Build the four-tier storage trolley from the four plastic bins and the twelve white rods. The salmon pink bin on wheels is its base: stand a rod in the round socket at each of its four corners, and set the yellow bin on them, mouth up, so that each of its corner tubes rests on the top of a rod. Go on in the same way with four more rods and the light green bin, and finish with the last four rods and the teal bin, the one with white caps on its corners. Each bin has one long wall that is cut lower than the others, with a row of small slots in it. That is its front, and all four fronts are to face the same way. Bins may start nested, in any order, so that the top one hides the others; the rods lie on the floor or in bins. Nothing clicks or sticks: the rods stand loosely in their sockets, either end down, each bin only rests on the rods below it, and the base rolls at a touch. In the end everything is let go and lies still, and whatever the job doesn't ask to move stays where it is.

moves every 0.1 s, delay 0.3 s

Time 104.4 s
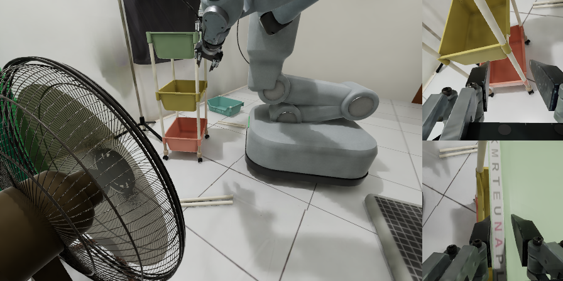C530 R485517512478587456402482512025e566404588 L492533439483560578592538491040e588454376

R516452518e541510524 L497565483489510506500
R521448528500499502500 L498566483488511505500
R524451537501498502500 L498566484488511505500
R525464543503496503500 L497566483488511506500
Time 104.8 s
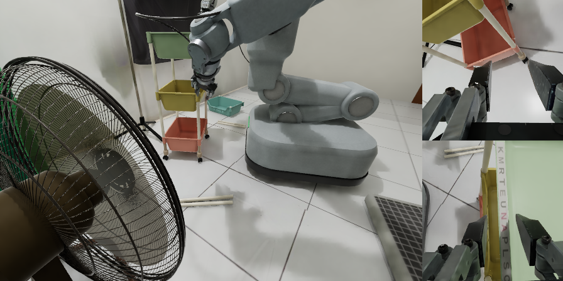C530 R489506515479588457402483512030e576405592 L490560433489572569585543469036e576464369

R523476546504494504500 L499566481488511506500
R521498547504493503500e528532533 L499566479487512506495
R518513548504493503500e521536535 L500566478486512506495
R518532546505492502500 L500566477485513506500e461514499
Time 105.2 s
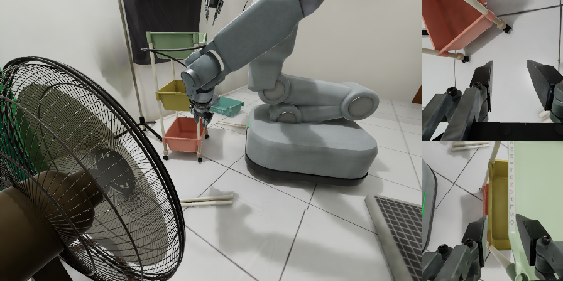C530 R499490531479589459402479506030e594413602 L488587426492582556573544447035e564472366

R516542545505492502500 L502566475484514506500e461516501
R515552541505492500500 L502564473483515507500
R513555538505492500500 L502562472482515508500
R512558534504492500500 L504557474482515508500
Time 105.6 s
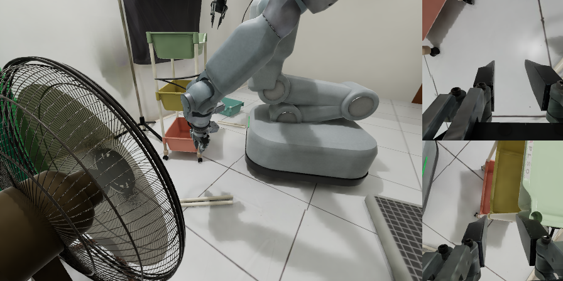C530 R505497552478591464404474493030e604427614 L486614417491592539555537425031e550479365

R510559531504492500500 L505552476482516508500
R510561529504491500500 L505546479482516508500
R511561527505491500500 L506542481482515508500
R512563525505492499500 L506535486487510506500
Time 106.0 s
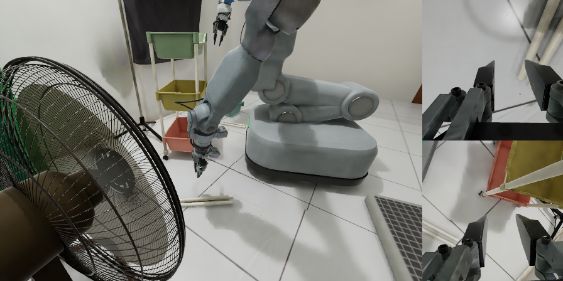C530 R509519568479593470406473480030e607439623 L484637407483597517531521407030e537488367

R511563524505491499500 L508531490492506502500
R512565522504491499500 L505518491495503500500
R513565521504491499500 L504507494
R514565519505490498500 L503501495
